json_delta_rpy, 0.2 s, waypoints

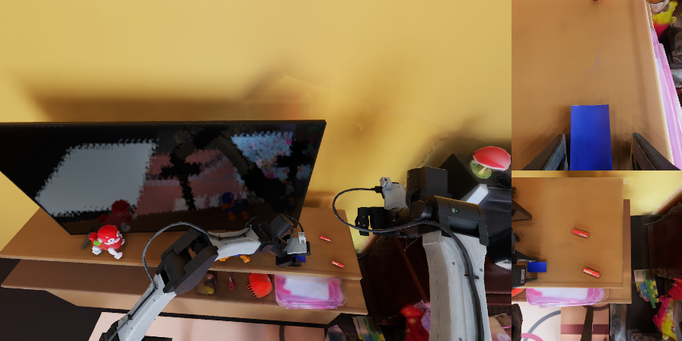R 281 -351 318, 48 1 -87, 3 -100 0, 98. L 305 -187 14, -1 -71 -71, -100 1 1, 44. Camera -57 -34 836, 70 3 -71, 6 -100 2

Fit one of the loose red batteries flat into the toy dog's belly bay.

{"right": {"position": {"x": 2.8, "y": 1.1, "z": -6.2}, "rotation": {"roll": 1.3, "pitch": 0.9, "yaw": -2.2}, "grip": 0.94}, "left": {"position": {"x": -0.8, "y": 7.8, "z": 28.7}, "rotation": {"roll": 1.4, "pitch": 0.4, "yaw": 1.5}, "grip": 0.50}}
